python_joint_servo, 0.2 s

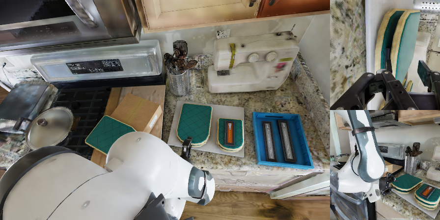R joints -29 14 1 -159 163 121 -90, 456 -179 64, 90 -18 -40, 40 -4 92, 44. Camera 142 -205 847, 53 16 -83, 7 -99 -15
arm.servo_j([-0.511, 0.243, 0.025, -2.776, 2.843, 2.108, -1.566])
arm.gripper.move(0.044)

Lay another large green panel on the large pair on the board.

arm.servo_j([-0.525, -0.066, 0.006, -2.797, 2.556, 2.477, -1.447])
